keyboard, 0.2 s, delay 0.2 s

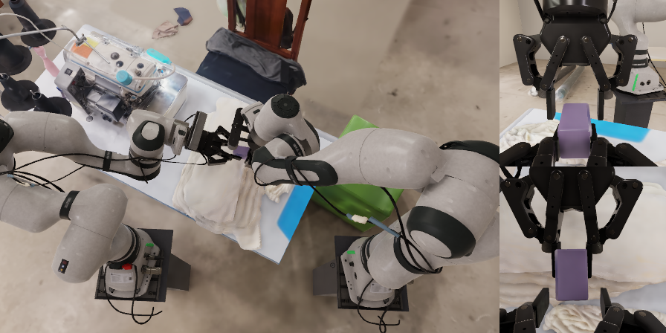R 4 1096 451, -24 97 6, 21 -1 98, 61. L -32 1103 456, 94 26 -21, -22 0 -98, 32. Camera 1289, 0 94 35, 100 0 0

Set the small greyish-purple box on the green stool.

R> x59 L> x32
